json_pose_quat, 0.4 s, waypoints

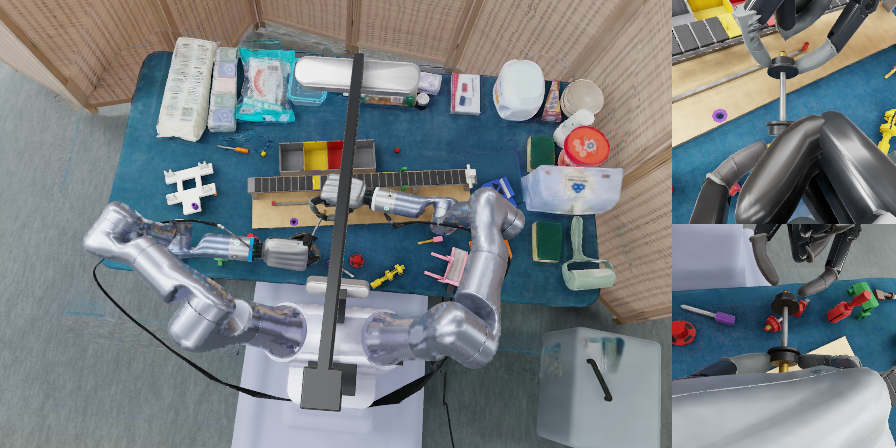R 306 58 125, -51 44 -74, 28 90 34, 25, tips -11 100 117, -23 128 134, -28 81 85, -45 82 78, -63 85 73. L 226 89 126, 50 -36 -79, -38 -91 17, 28, tips -4 91 121, 14 121 147, 16 84 79, 34 89 74, 51 87 66. Camera -70 -10 1304, 29 3 -96, 9 -100 0
{"right": {"position": [0.306, 0.058, 0.125], "rotation": [0.292, -0.084, -0.929, -0.210], "gripper": 0.025, "thumb": [-0.011, 0.100, 0.117], "index": [-0.023, 0.128, 0.134], "middle": [-0.028, 0.081, 0.085], "ring": [-0.045, 0.082, 0.078], "little": [-0.063, 0.085, 0.073]}, "left": {"position": [0.226, 0.089, 0.126], "rotation": [0.142, 0.932, -0.157, 0.293], "gripper": 0.028, "thumb": [-0.004, 0.091, 0.121], "index": [0.014, 0.121, 0.147], "middle": [0.016, 0.084, 0.079], "ring": [0.034, 0.089, 0.074], "little": [0.051, 0.087, 0.066]}}

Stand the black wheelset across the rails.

{"right": {"position": [0.306, 0.058, 0.126], "rotation": [0.292, -0.085, -0.929, -0.210], "gripper": 0.000, "thumb": [-0.011, 0.099, 0.117]}, "left": {"position": [0.232, 0.088, 0.116], "rotation": [0.141, 0.930, -0.171, 0.293], "gripper": 0.027, "thumb": [-0.004, 0.091, 0.122], "index": [0.014, 0.122, 0.147]}}
